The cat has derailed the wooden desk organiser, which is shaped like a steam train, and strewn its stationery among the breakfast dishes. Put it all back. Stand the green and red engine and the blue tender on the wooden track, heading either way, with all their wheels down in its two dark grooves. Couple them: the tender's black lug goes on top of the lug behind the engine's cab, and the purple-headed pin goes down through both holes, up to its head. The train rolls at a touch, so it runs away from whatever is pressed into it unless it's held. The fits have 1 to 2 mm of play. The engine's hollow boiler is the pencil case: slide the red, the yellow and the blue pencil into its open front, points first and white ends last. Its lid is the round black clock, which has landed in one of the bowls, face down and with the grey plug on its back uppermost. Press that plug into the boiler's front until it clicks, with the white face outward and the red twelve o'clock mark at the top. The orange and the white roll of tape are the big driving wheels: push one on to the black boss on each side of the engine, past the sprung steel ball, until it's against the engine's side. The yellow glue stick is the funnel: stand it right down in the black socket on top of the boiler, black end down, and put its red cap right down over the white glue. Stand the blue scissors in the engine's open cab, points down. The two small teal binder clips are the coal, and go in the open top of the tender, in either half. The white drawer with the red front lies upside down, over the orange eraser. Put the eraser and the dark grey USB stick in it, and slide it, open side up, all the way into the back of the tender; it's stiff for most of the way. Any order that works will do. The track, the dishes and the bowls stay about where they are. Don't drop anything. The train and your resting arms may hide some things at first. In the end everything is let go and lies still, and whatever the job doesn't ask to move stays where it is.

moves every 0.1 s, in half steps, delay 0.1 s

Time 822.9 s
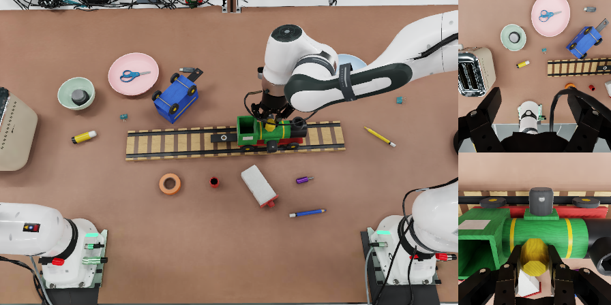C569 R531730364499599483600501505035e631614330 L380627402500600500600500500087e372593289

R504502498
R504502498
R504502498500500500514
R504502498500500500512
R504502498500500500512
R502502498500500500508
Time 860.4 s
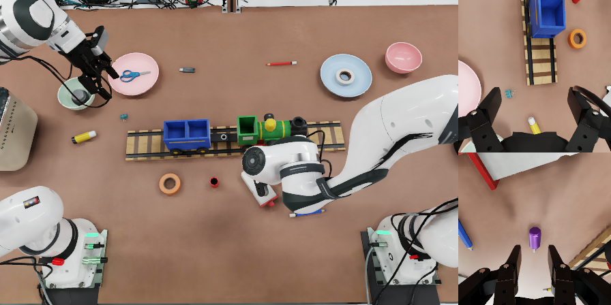C569 R556748322549586513474500597036e604603301 L409701380537589475498474403087e377593286

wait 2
R504508500
R508516502
R514528504500498500500
R520536504
R520540502
R520542500
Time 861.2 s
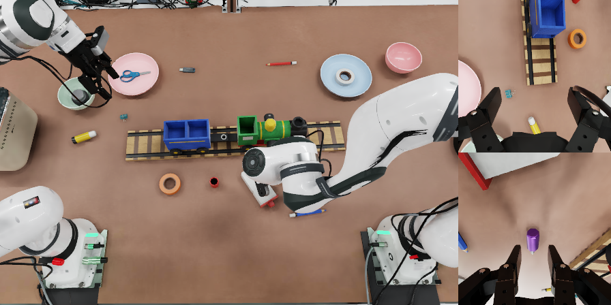C569 R557751323550586514474500596036e604604303 L409701380537589475498474403087e377593286

R518536498
R514530496
R512522496
R510516496
R508512494
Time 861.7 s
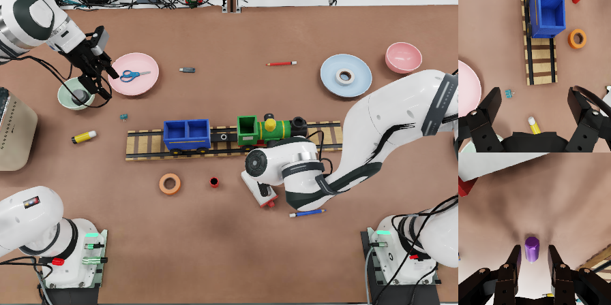C569 R559756324550585513474500597036e602606306 L409701380537589475498474403087e377593285

R506508494500498506500
R506506494500498506500
R506506494
R506506494
R506502496
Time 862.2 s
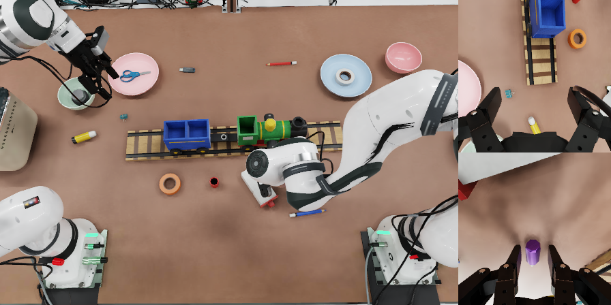C569 R559757324549586513473501596036e602606306 L409701380537589475498474403087e377593285

R506498500
R504494502
R502492504
R502492504
R502494504
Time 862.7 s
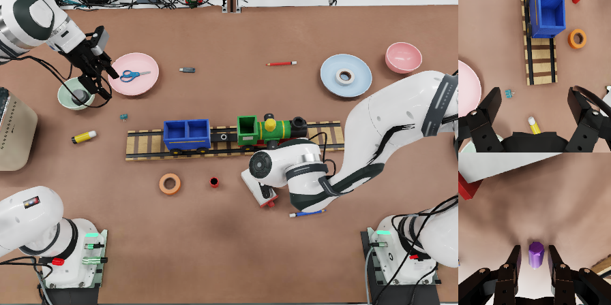C569 R560758323548587513473500596036e602606306 L409701380537589475498474403087e377593285

R500496502
hold
hold
hold
R500502498498500500464
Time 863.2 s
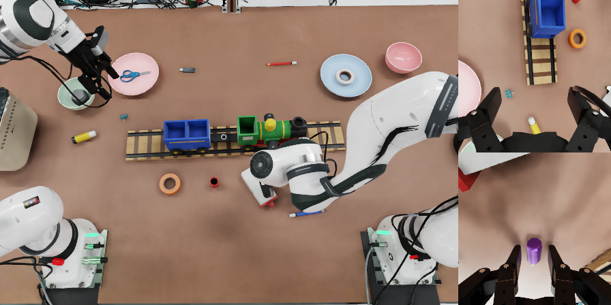C569 R560757324548587514473499596036e603605305 L409701380537589475498474403087e377593285

R500502498498500500464
R500502498498500500464
R500502498498500500479
R500502498498500500482
R500502498498500500482
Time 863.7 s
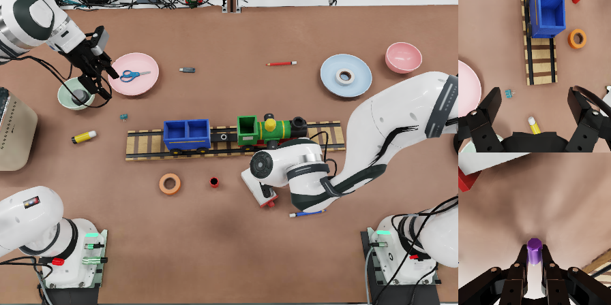C569 R560757324548587514473499596018e603605305 L409701380537589475498474403087e377593285

R500502498498500500482
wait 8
R500488498
R500472498
R496442500502504500490
R494412506508506502490
R484374516520512508490
R478346524532518510490
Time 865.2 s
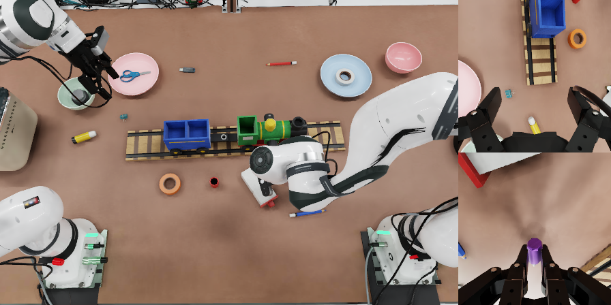C569 R559754323547588511475501597018e604604303 L409701380537589475498474403087e377593285

R468334532544526514490
R462334534552532519490
R450350538556540525490
R442364537556544529490
R430384537556548533490
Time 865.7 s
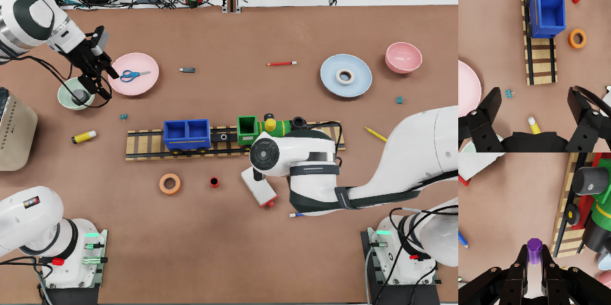C569 R550728329537589526495474596018e615595282 L409701380537589475498474403087e377593285

R422396541554550535490
R412410547556552539490
R407420553556552543490
R401434557554550547490
R395446557552550551490
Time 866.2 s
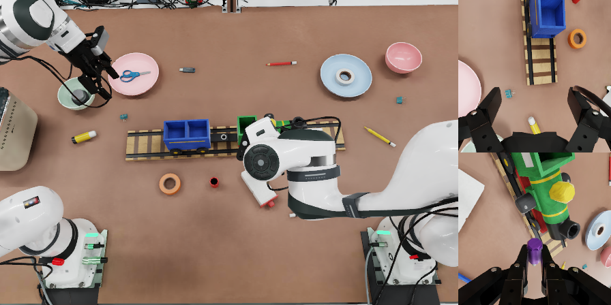C569 R535711337525586545533448579018e618594276 L409701380537589475498474403087e377593285

R391464555547548552490
R387476555543546554490
R396488547536538550490
R406494541530532546490
R418496535526528540490
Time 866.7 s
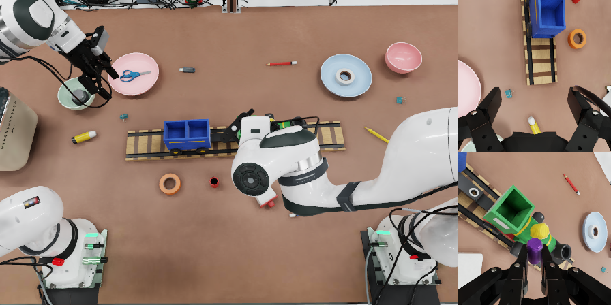C569 R520706346514576563569447549018e613596282 L409701380537589475498474403087e377593285

R426492533526526538490
R430492533526524536490
R434490535526524536490
R436494535524524536490
R436496537524524536490
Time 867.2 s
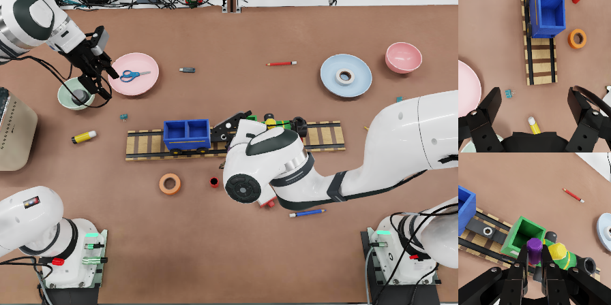C569 R510707350507571570584458534018e608598290 L409701380537589475498474403087e377593285

R436500537524524536490
R436504537524522538490
R436508535524522538490
R436510535524520538490
R440514533524520538490
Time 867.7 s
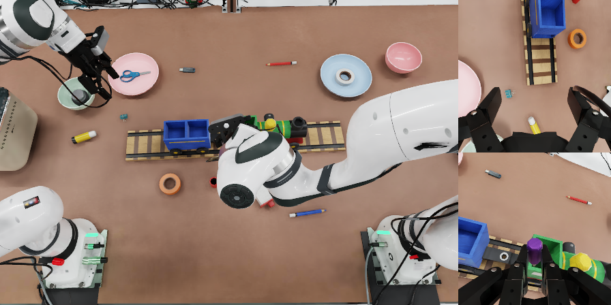C569 R502710355501564577595475520018e602602296 L409701380537589475498474403087e377593285

R440516531522520540490
R446524529520518536490
R452530528518514532490
R460534524516510524490
R466538520514508518490
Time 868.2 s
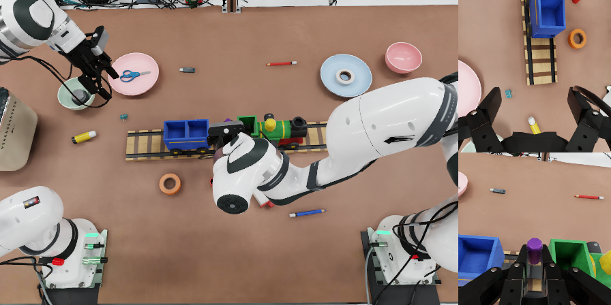C569 R496717358496556583599494508018e595608302 L409701380537589475498474403087e377593285

R472532516512506512490
R472526514510506510490
R474508514510504508490
R474494514510504508490
R476484514512504508490
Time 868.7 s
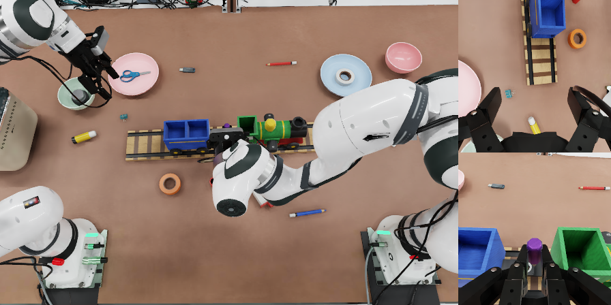C569 R495726359496556583600497506018e590612305 L409701380537589475498474403087e377593285

R476480514512504508490
R476480514512502508490
R478482514510502508490
R482488510508502506490
R488494508504502504490
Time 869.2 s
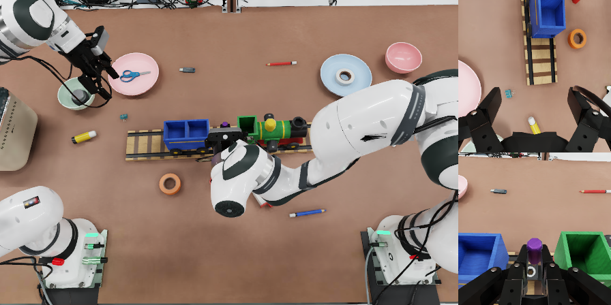C569 R493724360496553585600499506018e590613305 L409701380537589475498474403087e377593285

R492498504
hold
hold
hold
hold
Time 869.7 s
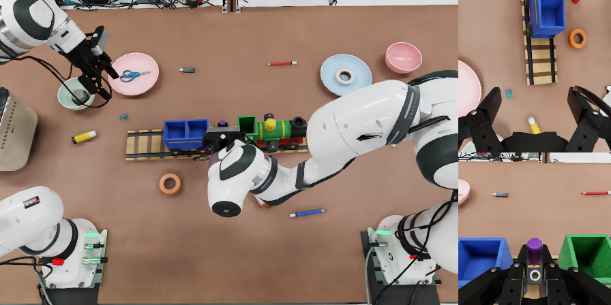C569 R492724361496551586600501505018e588614306 L409701380537589475498474403087e377593285

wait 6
R504504500
R504510500502500498490
R504518500
R504528500
R504538500
R502544500
R502544500
R500544500
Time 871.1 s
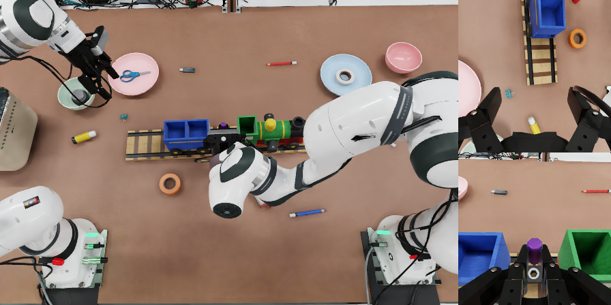C569 R492727361496551586600500505018e587616307 L409701380537589475498474403087e377593285

R498536500
R496530502
R494526502
R494524502
R494522502
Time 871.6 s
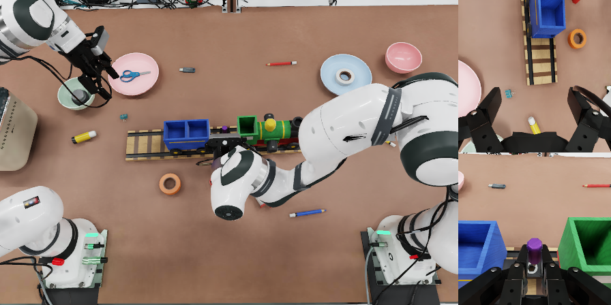C569 R493733361496551586600499505018e585618308 L409701380537589475498474403087e377593285

R494520502
R494514502
R494510504
R494508504
R494506504
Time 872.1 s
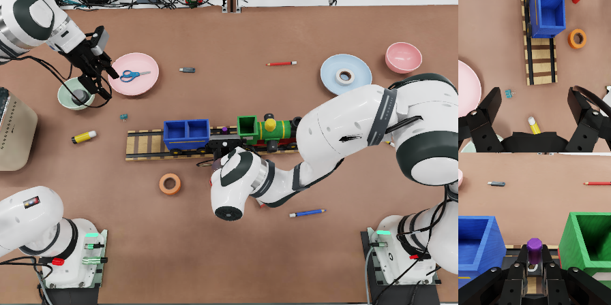C569 R493735361496551586600499505018e584620308 L409701380537589475498474403087e377593285

R494506502
R494506502
R496506500
R498504500
hold
hold
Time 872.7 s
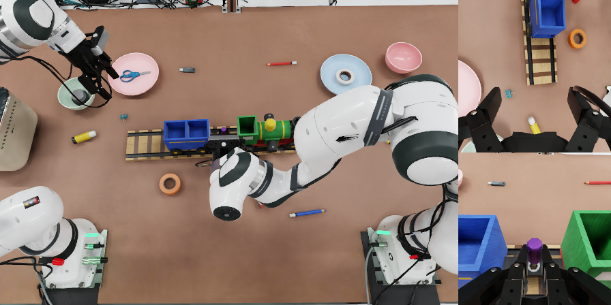C569 R492736361496551586600500505018e583621309 L409701380537589475498474403087e377593285

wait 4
R502500500
R502500500500500502490
R502502500
R502504500
R502506500
R502510500
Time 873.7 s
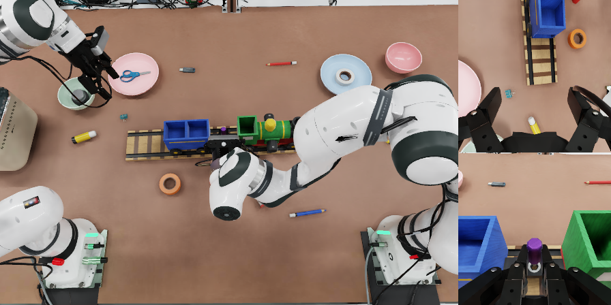C569 R492736361496551586600500504018e583621309 L409701380537589475498474403087e377593285

R502512498
R502514498
R502514496
R500512496
R500510498
R500508498
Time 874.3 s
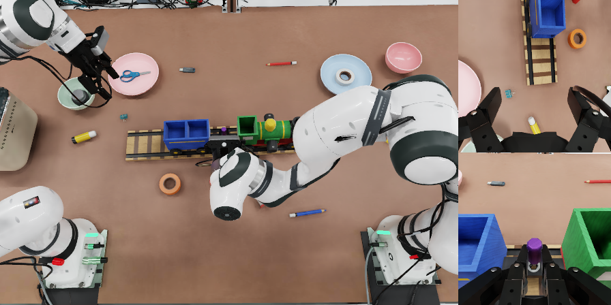C569 R492737361496550586600500504018e582621309 L409701380537589475498474403087e377593285

R500506498
R500506498
R500506498
R500506498
R500504498
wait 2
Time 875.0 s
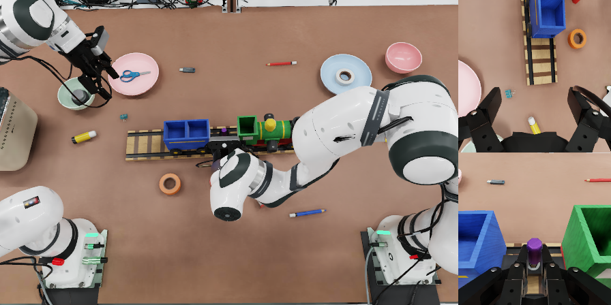C569 R492738361496551586600500505018e582622309 L409701380537589475498474403087e377593285

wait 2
R498498502
hold
R498500502
hold
R498504502
R498506500
R498508500
R498510498
R496510498
R496510498
R496510500
R496508500
R496506500
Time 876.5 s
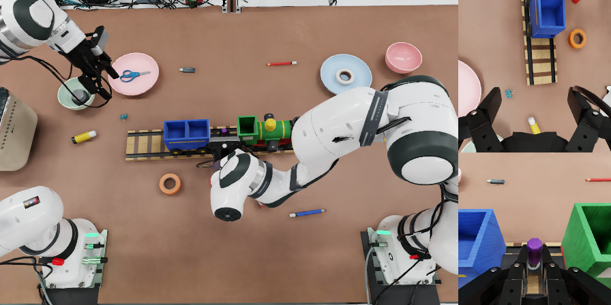C569 R492739361496550586600500505018e582622309 L409701380537589475498474403087e377593285

R496506500
R496506500
R498506500
R498504500
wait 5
R502502500
R502504500
R502510500
R502514498
R502516498
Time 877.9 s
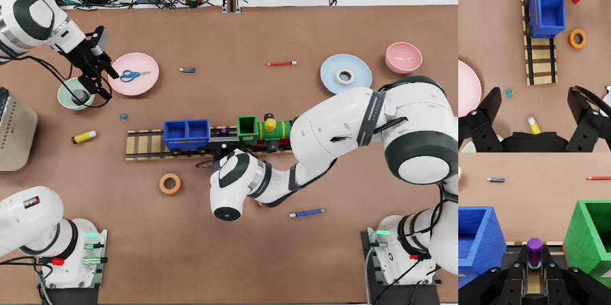C569 R492741361496551586600501505018e581623310 L409701380537589475498474403087e377593285

R500516498
R500510500
R500506500
hold
hold
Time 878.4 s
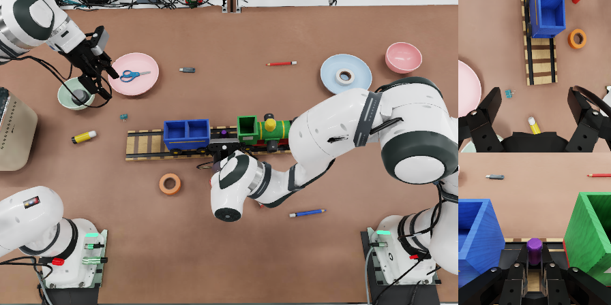C569 R492743361496551586600500505018e580624310 L409701380537589475498474403087e377593285

hold
R500500500498500500514
R500500500498500500508
R500500500498500500508
hold
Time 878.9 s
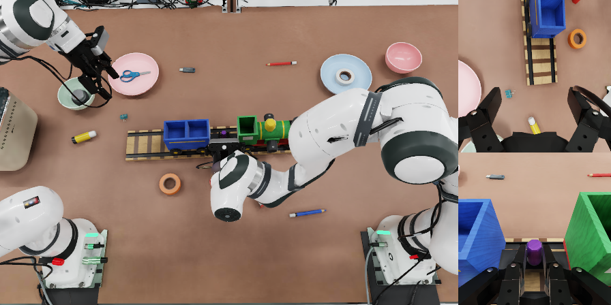C569 R492743361495551586600501505026e580624310 L409701380537589475498474403087e377593285

hold
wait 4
R504500502
hold
hold
R504492486
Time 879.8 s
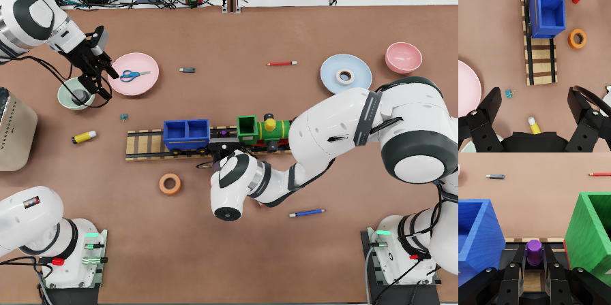C569 R492743361495551586600501505025e580624310 L409701380537589475498474403087e377593285

R502484474
R504468452
R509454432
R525418426500502500500
R539386428
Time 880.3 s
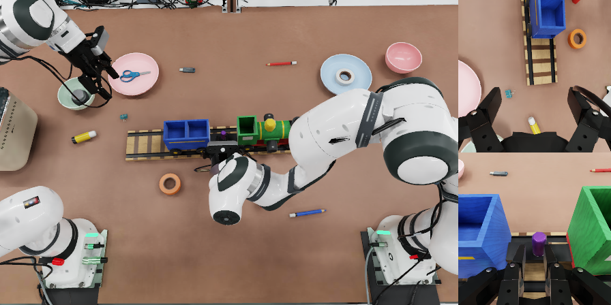C569 R490742357494553585600502505025e580624310 L409701380537589475498474403087e377593285

R562368451496510508500
R580360473490516516500
R600374509478526528500
R614390539468530536500
R625416565464538540500
